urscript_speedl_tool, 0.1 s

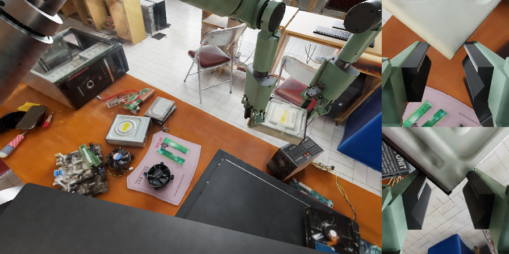R 426 485 448, 1 100 0, -29 0 96, 29. L 210 479 405, 13 99 2, 23 -1 -97, 28. Base. Head 12 52. Camera 718, 1 79 61, 100 -1 0

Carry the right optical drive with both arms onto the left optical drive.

speedl(in_tool([0.000, 0.000, 0.000, 0.00, 0.00, 0.00]), a=5) # right
rq_move(172) # right
speedl(in_tool([0.000, 0.000, 0.000, 0.00, 0.00, 0.00]), a=5) # left
rq_move(172) # left
set_base([0.009, 0.048, 0.07])
set_head([0.00, 0.00])
